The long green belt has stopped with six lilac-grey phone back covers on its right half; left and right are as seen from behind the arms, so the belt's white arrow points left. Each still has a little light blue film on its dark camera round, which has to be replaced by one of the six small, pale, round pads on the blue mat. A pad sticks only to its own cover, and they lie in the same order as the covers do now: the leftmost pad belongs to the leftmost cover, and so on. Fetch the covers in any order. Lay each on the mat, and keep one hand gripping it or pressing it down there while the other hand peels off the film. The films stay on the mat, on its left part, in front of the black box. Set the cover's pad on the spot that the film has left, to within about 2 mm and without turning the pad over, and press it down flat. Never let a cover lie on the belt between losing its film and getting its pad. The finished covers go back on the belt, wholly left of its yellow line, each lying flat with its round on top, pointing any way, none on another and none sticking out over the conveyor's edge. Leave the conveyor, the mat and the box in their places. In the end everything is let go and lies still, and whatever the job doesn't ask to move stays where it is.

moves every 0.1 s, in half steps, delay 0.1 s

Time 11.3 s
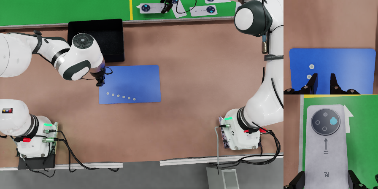C571 R534731469466594501498498600074e608628368 L451729347500600500497500600024e383581293

R504486487
R504490487494502498490
R504490487494502498490
R503488488
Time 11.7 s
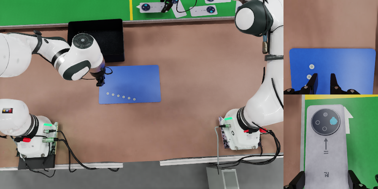C571 R534731468466594500498499600074e608627367 L451729347500600500497500600024e383581293

R502488492
R502488494
R501492496
R501496496
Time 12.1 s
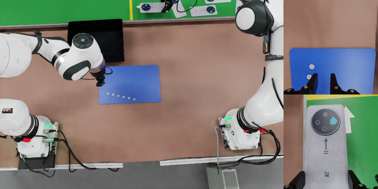C571 R534729467467594499499500600074e608627367 L451729347500600500497500600024e383581293

hold
R499504498
R499504498
R499504498
hold
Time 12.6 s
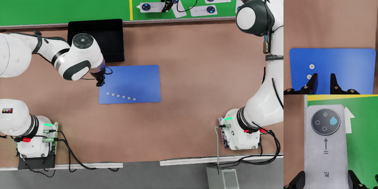C571 R534729467467594499499501600074e608626367 L451729347500600500498500600024e383581293

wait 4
R499498496
R497498487
R495494467
R491492450
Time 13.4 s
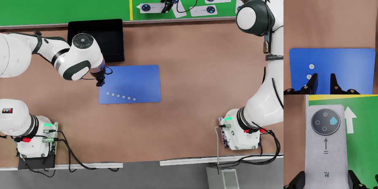C571 R534729466466594498498501600074e608626366 L451728348500600500498500600024e383581293

R490490431
R493488421
R495488413
R500488413
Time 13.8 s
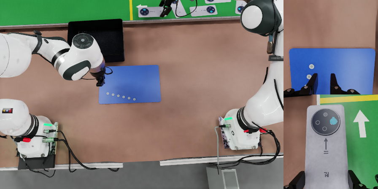C571 R531729457467594498498501600074e609620363 L451728348500600500498500600024e383581293

R500490413
R501492415
R499492415
R499492416501504504490
